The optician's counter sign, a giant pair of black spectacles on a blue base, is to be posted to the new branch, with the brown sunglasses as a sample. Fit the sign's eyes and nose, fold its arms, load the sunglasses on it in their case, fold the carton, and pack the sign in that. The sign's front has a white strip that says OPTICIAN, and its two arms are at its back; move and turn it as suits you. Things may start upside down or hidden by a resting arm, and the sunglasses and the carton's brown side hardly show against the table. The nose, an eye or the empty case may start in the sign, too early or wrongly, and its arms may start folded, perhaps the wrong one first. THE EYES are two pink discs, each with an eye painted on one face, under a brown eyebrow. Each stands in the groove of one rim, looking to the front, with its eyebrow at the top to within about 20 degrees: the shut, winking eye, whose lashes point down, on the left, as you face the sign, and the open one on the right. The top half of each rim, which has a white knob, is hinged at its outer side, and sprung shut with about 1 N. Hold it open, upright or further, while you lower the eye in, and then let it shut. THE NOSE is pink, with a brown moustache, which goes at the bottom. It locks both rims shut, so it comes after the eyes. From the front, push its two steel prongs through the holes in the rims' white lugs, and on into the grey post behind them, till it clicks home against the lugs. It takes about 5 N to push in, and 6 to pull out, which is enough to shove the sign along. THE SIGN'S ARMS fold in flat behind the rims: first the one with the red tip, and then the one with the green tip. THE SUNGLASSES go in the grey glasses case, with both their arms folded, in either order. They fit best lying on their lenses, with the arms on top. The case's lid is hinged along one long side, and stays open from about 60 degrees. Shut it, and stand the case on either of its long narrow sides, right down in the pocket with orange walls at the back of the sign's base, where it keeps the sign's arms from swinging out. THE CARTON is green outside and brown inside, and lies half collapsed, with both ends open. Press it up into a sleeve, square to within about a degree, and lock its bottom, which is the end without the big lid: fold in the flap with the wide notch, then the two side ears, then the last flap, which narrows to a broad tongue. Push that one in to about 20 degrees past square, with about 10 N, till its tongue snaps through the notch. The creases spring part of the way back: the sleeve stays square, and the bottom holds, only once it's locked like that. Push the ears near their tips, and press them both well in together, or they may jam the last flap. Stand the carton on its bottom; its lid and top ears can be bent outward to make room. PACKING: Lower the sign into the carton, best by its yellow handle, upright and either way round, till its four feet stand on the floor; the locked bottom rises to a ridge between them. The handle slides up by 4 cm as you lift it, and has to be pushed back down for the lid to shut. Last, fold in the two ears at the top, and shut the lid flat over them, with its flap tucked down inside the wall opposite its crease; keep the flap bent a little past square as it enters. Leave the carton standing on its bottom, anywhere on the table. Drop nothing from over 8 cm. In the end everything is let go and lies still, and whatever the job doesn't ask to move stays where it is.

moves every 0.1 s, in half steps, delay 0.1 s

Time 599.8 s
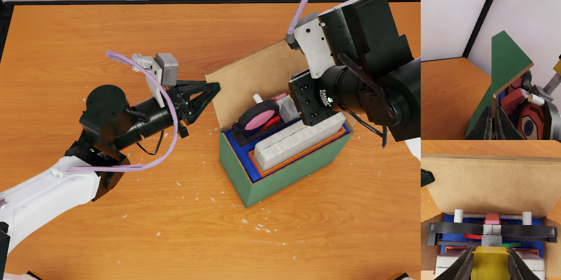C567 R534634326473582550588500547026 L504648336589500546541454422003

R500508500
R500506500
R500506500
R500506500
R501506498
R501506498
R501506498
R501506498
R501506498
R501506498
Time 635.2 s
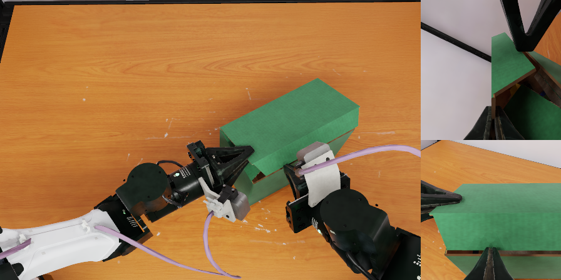C567 R531659303459546579589502545000 L518657310588500548522589459003

R495530517 L500510496508502506498
R497526512 L501508494508502506498
R499524508 L501508494508502506498
R499522506 L500508496508502506498
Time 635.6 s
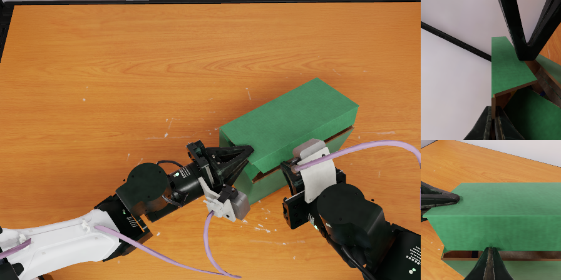C567 R530661304458546578589502546000 L518657310587500549522589459003

R499522506 L501510494508504506498
R499522506 L501510494508504506498
R499522506 L501508494508504506498
R499522506 L501508494508504506498
R499522506 L501508494508504506498
R501520503 L501508494508504506498
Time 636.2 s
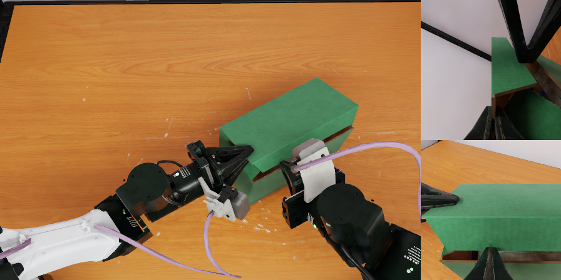C567 R530661305458545579589502546000 L518657310587500549522589459003

R502518501 L501508494508504506498
R503516499 L501508494509504504498
R503514499 L501508494507504503498
R505512498 L501506494
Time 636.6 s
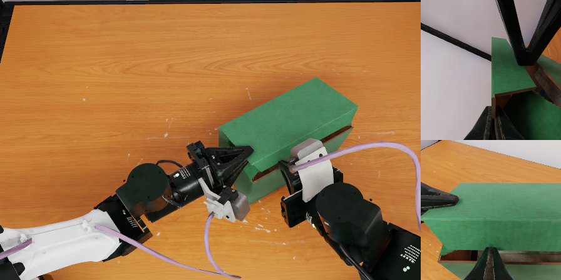C567 R529662305457545578588502547000 L518658310587501549521590462003

R505508498 L502502495
R505508498 L502502495
R505508498 L502502495
R505508498 L502502495
R505508498 L502502495
R505508498 L502502495
R505506498 L502502495
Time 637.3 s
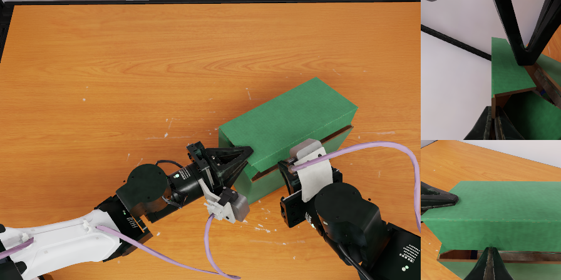C567 R529663305458545578588501547000 L518658310587501549520591463003

R505506498 L502502496
R504506500 L502500496
R503506499 L502500496
R503506499 L502500495
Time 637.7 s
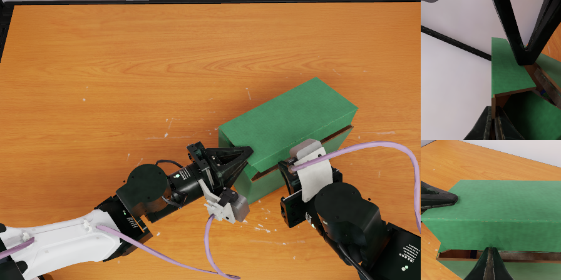C567 R529663306458546578588501547000 L518658310587500549520591464003

R503504497 L502500495
R503504497 L502500496
R503504497 L502500496
R503504499 L502500496
R503506499 L502500496
R503506499 L502500495
R503504499 L502502495500502500498
R502506501 L503504493502502501498
R501506503 L503506493504502502498
R500506504 L504506491505502502498
R499504506 L504508491507502505498
R499504508 L505508489507502505498
R499502508 L505508489507502505498
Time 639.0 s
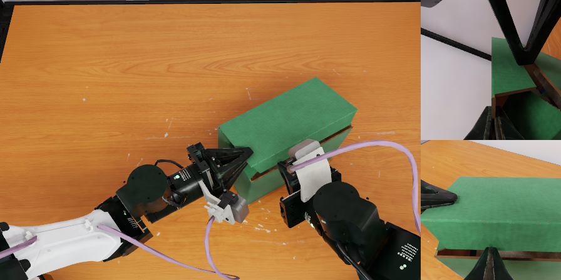C567 R529664306458547578588501547000 L517659310588500548518593467003

R499500508 L505506489505502502498
R499498508 L507506490505502502498
R499496508 L507504490
R499494508 L507502490
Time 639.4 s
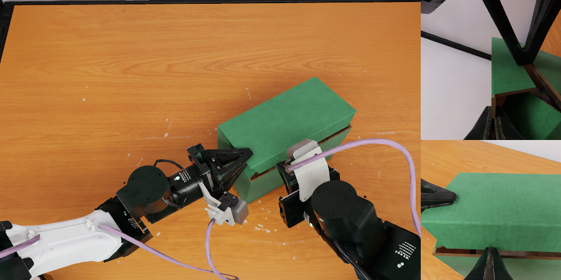C567 R529665306458548577588501548000 L517660310587500548516594470003

R499490508 L507502490
R499490508 L507500490
R499490508 L507500490
R499490508 L507500490
R499490508 L507500490
R499490508 L507500490
R499490508 L507500490
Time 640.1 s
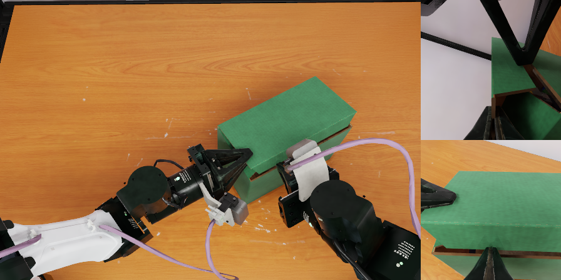C567 R529666306458549577588500548000 L517660310587500548516594471003

R499490506 L507500490
R499490506 L505500489
R500490504 L505500489
R500490504 L504500491
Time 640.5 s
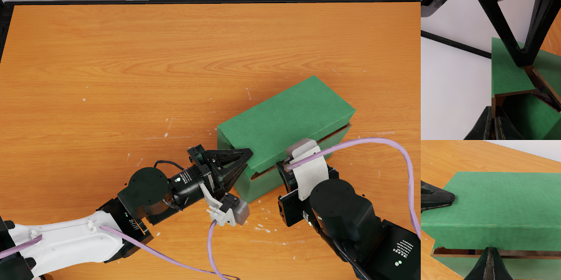C567 R529666306459548577588500547000 L518660310587500550516594471003

R498490504 L504500491
R498490504 L505500489
R498490504 L505500489
R498488504 L505500489
R498490504 L505500489
R498490505 L506502487
R497490507 L506502485
R497490507 L507502484499504502498
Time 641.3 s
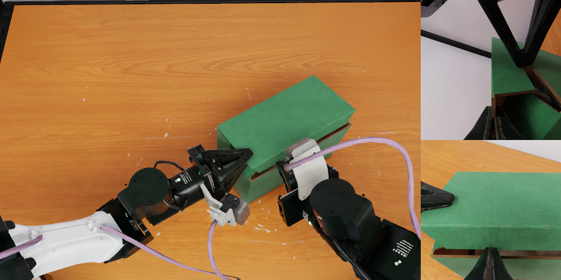C567 R529666306458548577588500547000 L517660310587500550516594471003

R497488507 L510502483
R498488505 L510502483499506502498
R498488505 L509502484499508502498
R498486505 L507502484499508502498
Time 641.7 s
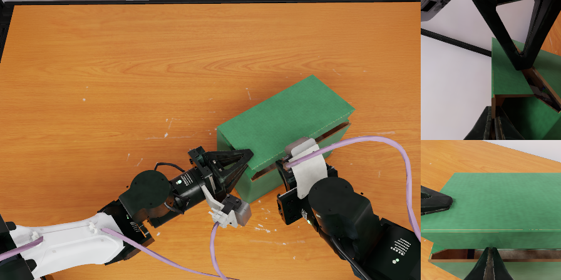C567 R529666307459548577588500547000 L518660310586500551516595472003

R498488505 L507502484499508502498
R498486504 L507502484499508502498
R498488504 L507502484499508502498
R498486504 L507502484499508502498
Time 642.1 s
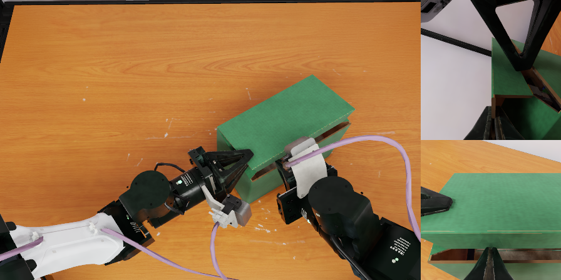C567 R529666307459548577588500547000 L518660310586500552517595472003

R498488504 L507502484499508502498
R498488504 L507502484499508502498
R498486504 L507502484499508502498
R498486504 L506502485499508502498
R498486504 L506502485499508502498
R498486504 L506502485499508502498
R498486504 L506502485499508502498
R498488504 L506502485499508502498
R498488504 L506502485501508503498
R498488504 L506504485501508503498
R499488502 L506506487503508503498
R499490502 L506506487505508504498
R499490502 L506508487507508505498
R499492502 L506510487508508506498
R500492500 L507510490508508506498
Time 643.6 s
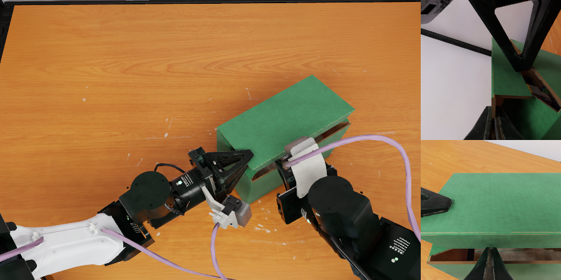C567 R529666307459549577588500547000 L518660310586500552516595473003

R500492500 L507512490510508507498
R500490500 L507512490510508507498
R500490500 L506510492508508506498
R500490500 L506510492507508505498
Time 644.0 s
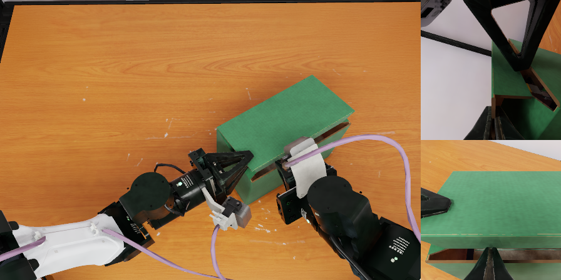C567 R529667307459549577588500547000 L518661310586500552515596475003

R500488500 L506508492507508505498
R500488500 L506508492505508504498
R500488500 L506508492505508504498
R499488502 L506508492505508504498
R499488502 L506508492505508504498
R500488500 L506508492505508504498
R499488502 L506508492505508504498
R499488502 L506508492505508504498
R499488502 L506506492503508503498
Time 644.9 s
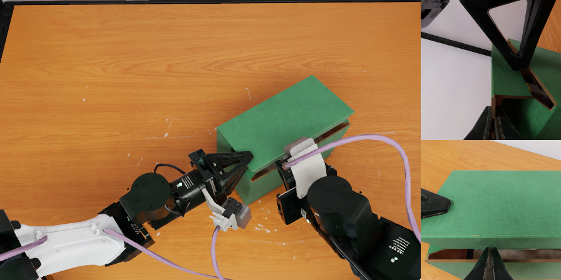C567 R529667307459550577588500547000 L518661309586500551514596476003

R499488502 L505506493503508503498
R499488502 L505504493501508503498
R499488502 L505504493501508503498
R499488502 L505504493501508503498
R499488502 L505504493501508503498
R499488502 L505504493501508503498
R497490501 L505504493501508503498
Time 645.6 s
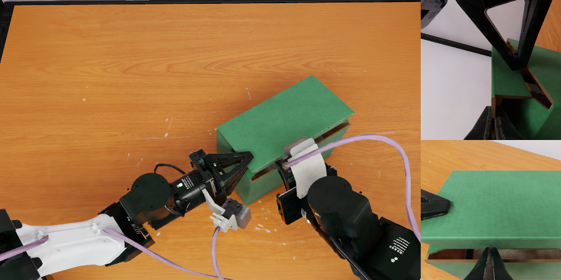C567 R529667307459549577588500547000 L518662309586500551514596477003

R497492501 L505504493501508503498
R497492501 L505504493501506503498
R499492502 L505504493501506503498
R497494501 L505504493501506503498
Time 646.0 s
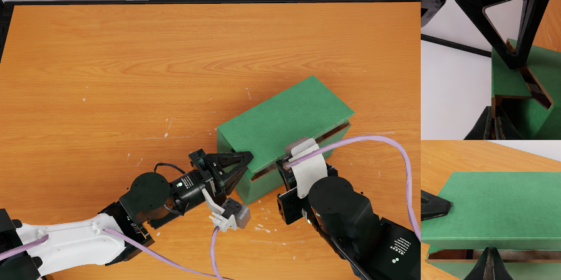C567 R529666307459549577588500547000 L518662309586500551514596477003

R497494501 L505504493501506503498
R497494501 L505504493
R499494502 L505504493
R497494501 L505504493
R497494501 L505504493
R497494501 L505504493
R497494501 L505504493
R497494501 L505504493
R497494501 L505504493
R498494499 L505504493
R499494497 L505504493
R501494498 L505506493
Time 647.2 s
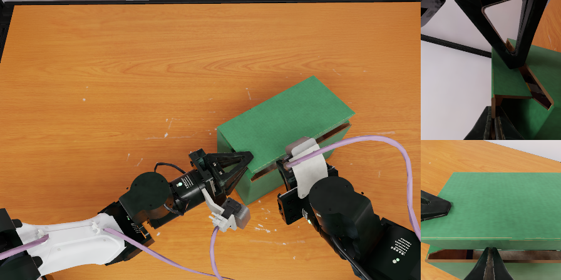C567 R529666307459549577588500547000 L518662309586500550513596477003

R501496498 L505506493503504503498
L505508493505504504498
L505512493508504508498
L505514493509504509498
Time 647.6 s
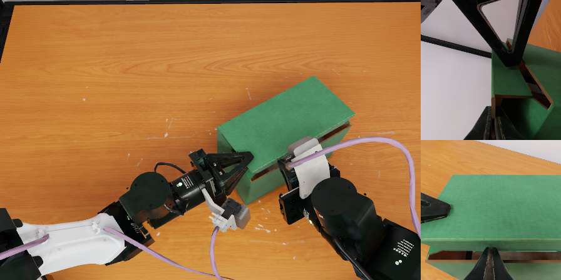C567 R530665307459548578589500546000 L518662309587500550513597478003

L503516493513504510498
L502518495515504511498
L502522495516502514498
L502522495516502514498
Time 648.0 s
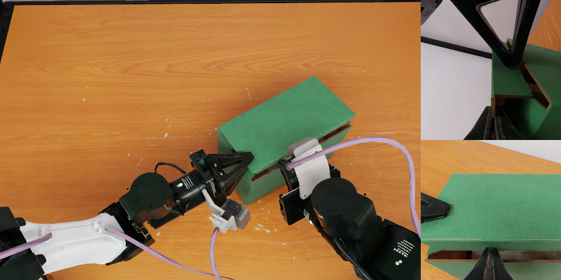C567 R530666307459548578589500546000 L518662309587499550513597479003

L502522496516502514498
R496496500 L502520496514502513498
R496496500 L502520496513502515498
R495496502 L502520496511500514498
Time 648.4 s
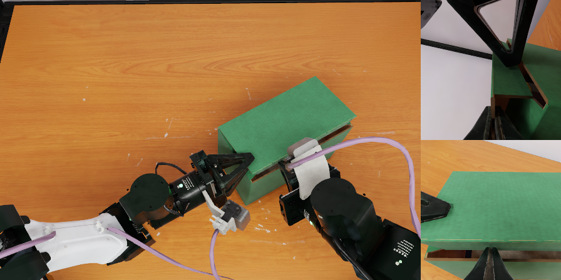C567 R530666307460549577589499546000 L518662309587498549513597481003

R495496502 L502520496511500514498
R497496503 L502520496511500514498
R495496502 L501520498511500514498
R495496502 L501520498511500514498
R495496502 L501520498511500514498
R495496502 L501520498511500514498
R495496502 L501520498511500514498
R495496502 L502520496511500514498
R495496502 L502520496511500514498
R495496502 L501520498511500514498
R495496502 L501520498511500514498
R496496500 L502520496511500514498
R496498500 L502522496511500514498
R498500499 L501522498511500514498
L501524498513500515498
L501526498513500515498
L501530498513500515498
R496500500 L501532498512498516498
